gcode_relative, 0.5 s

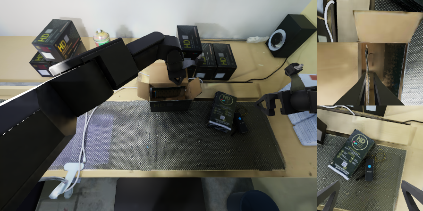R 452 -375 211, 46 8 -89, 18 -98 1, 99. L 603 -79 136, -7 -24 -97, -100 -4 8, 12. Base. Camera 218 26 624, 48 -3 -88, -3 -100 2

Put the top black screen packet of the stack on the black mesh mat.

T1 G91 G1 X0.0 Y0.0 Z0.0 A0.0 B0.0 C0.0 S100.0
T2 G91 G1 X-2.0 Y2.4 Z38.3 A-3.0 B-1.4 C12.6 S11.7
